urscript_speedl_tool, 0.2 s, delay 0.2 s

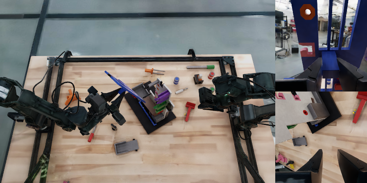R 246 822 321, -58 82 2, 82 58 -3, 19. L -72 779 366, 71 -9 70, 69 -9 -72, 18. Camera 1041, -1 90 43, 100 1 0

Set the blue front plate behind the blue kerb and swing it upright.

speedl(in_tool([0.000, 0.000, 0.000, 0.00, 0.00, 0.00]), a=5) # right
rq_move(193) # right
speedl(in_tool([-0.049, 0.025, -0.017, -0.09, -0.07, -0.07]), a=5) # left
rq_move(255) # left
